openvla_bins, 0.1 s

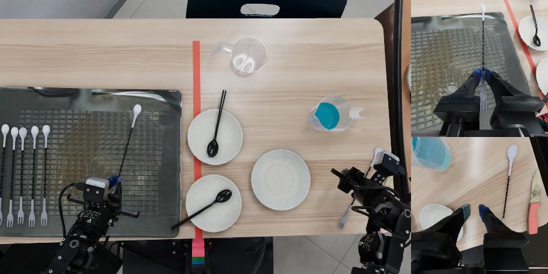R 358 96 799, 0 -26 97, 86 50 13, 16. L -213 102 771, 21 -64 74, 97 23 -8, 5. Camera 857, 4 -7 -100

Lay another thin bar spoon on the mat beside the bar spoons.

144 135 132 129 137 126 46 107 134 129 131 132 120 0
